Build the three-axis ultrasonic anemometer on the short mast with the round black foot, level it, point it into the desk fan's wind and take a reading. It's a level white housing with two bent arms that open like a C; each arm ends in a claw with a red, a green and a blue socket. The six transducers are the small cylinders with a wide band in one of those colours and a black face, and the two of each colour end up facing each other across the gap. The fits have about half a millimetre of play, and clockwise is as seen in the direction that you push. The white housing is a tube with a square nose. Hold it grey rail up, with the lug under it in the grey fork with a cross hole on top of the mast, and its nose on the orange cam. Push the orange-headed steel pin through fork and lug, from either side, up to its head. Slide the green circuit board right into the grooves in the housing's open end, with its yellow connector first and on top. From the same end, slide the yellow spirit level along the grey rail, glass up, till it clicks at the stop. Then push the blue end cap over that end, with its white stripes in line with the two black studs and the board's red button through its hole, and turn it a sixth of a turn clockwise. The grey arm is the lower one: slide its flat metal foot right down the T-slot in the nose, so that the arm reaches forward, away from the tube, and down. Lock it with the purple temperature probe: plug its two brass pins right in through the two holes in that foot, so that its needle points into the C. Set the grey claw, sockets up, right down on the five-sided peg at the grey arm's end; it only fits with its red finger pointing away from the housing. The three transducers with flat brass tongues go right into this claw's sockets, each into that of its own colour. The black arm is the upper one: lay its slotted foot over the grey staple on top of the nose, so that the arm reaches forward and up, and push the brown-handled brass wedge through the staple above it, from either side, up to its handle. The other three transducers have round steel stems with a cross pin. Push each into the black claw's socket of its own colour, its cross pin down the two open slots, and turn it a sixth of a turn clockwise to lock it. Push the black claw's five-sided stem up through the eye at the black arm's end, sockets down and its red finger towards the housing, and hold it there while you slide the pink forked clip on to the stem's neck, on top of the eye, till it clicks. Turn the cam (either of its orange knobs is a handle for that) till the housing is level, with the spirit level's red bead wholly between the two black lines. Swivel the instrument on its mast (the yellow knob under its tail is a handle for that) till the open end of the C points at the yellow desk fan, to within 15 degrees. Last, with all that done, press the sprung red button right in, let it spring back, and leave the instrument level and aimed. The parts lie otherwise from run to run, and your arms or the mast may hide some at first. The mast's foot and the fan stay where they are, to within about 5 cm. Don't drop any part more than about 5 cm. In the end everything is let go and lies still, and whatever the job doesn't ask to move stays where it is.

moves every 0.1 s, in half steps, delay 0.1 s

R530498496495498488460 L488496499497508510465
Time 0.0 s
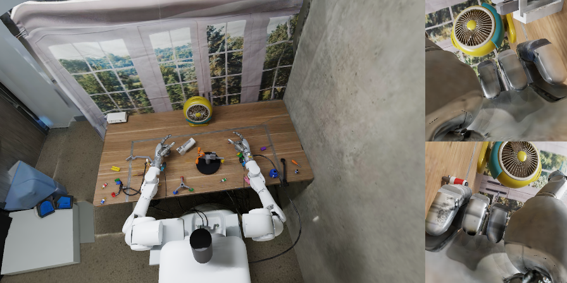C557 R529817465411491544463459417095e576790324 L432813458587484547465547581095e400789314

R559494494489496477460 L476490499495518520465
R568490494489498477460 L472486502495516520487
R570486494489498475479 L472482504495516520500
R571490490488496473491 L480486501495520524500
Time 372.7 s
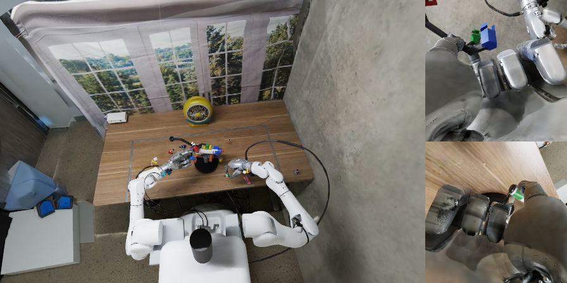C557 R523821399467591475539489408013e603771305 L472761408583444498549571550007e405795295

R541404513475512522490
R537404514475512522490
R533410514474512524490
R531412512474512524490
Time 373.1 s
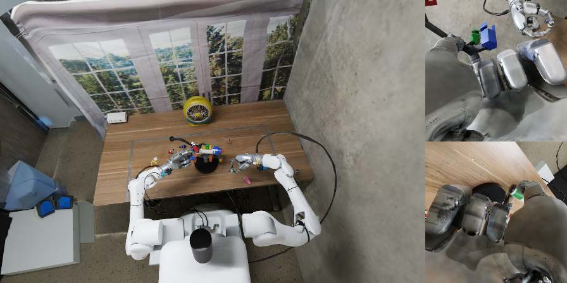C557 R529804398450577460536476410013e605767307 L472761408583444498549571550007e405795295

R527418510473512522490e519464515
R523418509473510522490e523456517
R521426509473510520490
R517430509471510522490
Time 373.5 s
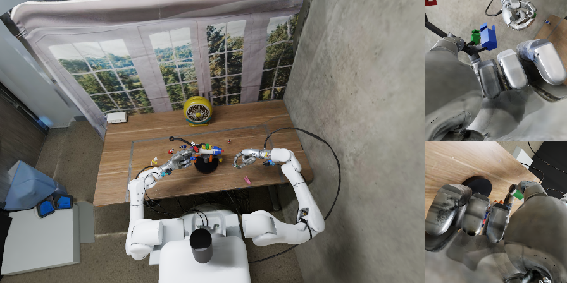C557 R533789398435557449535463414013e608762310 L472761408583444498549571550007e405795295

R514432507471508522490
R512432507471508522490e515460515
R508436506471508522490e517454513
R506450504469508518490
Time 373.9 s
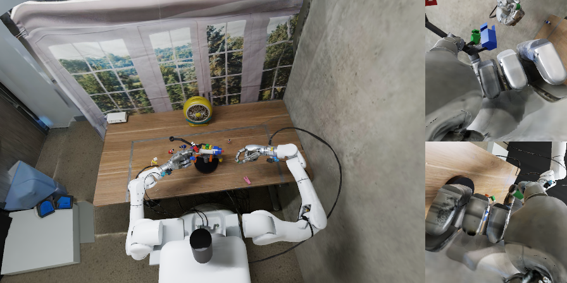C557 R534775399425533443538451421013e609758313 L472761408583444498549571550007e405795295

R500458502465508518490
R496452502467506520490
R492456502467506520490
R490458501467506520490
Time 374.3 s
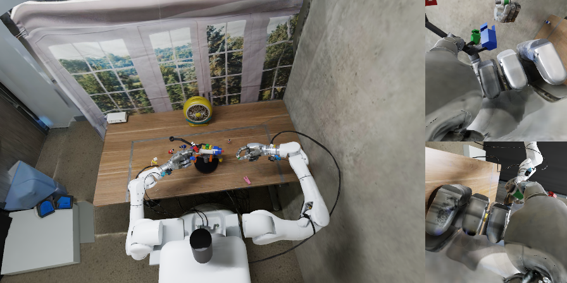C557 R534766399419508442542439433013e611754314 L472761408583444498549571550007e405795295

R488462503465508518490
R486466503465508518490e502492502
R482468501467508518490
R480474499465508516490
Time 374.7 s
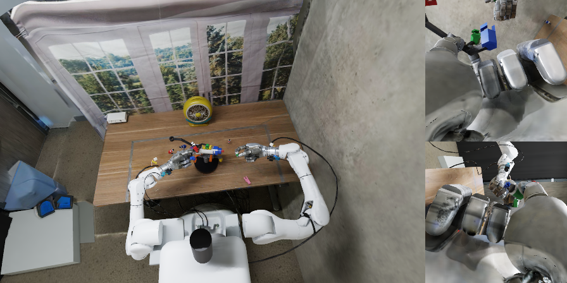C557 R531758399416482448548430447013e611754315 L472761408583444498549571550007e405795295

R478478499465508516490
R478474501467508516490
R476476501467508516490
R472478498465508516490
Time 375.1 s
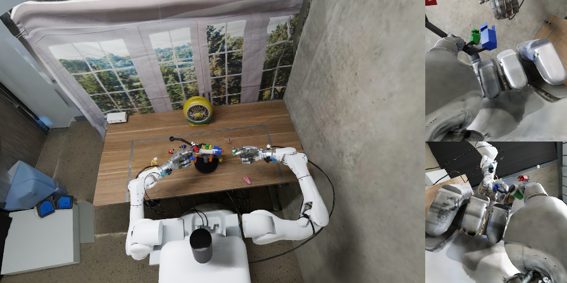C557 R527755399417461460553424463013e610756314 L472761408583444498549571550007e405795295

R470482498465510516490
R468486498465510514490
R468490496467510514490
R466492496467510514490
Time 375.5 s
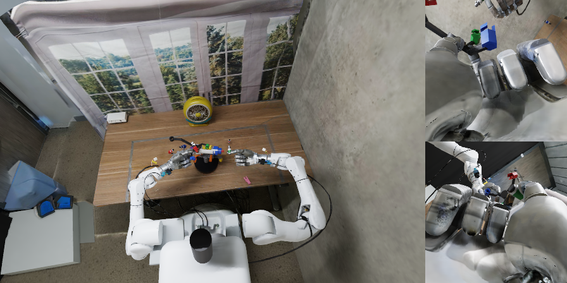C557 R520752399420444479559422479013e609760312 L472761408583444498549571550007e405795295

R464496496465512514490e506496470
R460502496465512514490e510486469
R456514493463512512490
R452518491463512512490
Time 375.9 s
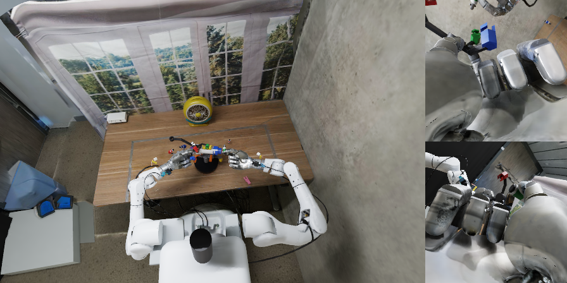C557 R513750399425433500566426491013e609761307 L472761408583444498549571550007e405795295

R442522490467510510490
R430526490473508508490
R445520489484504507490
R453518489492500504490
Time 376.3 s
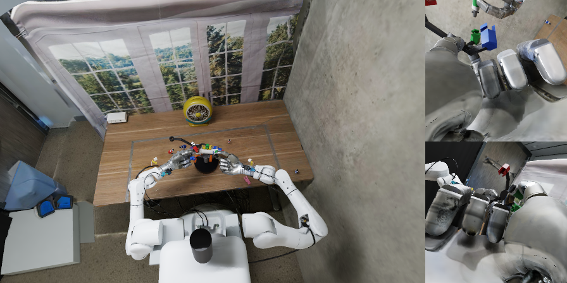C557 R502754398430431519571429501013e609762303 L472761408583444498549571550006e405795295

R456518495
R456514495
R464510496
R470508498
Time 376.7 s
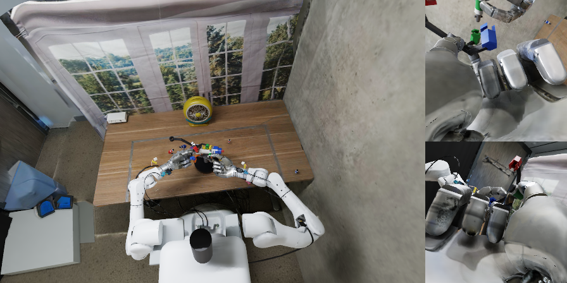C557 R494758397431431521571430503013e607766304 L472761408583444498549571550006e405795295

R476504499
R480502499
R486502499
R492500506
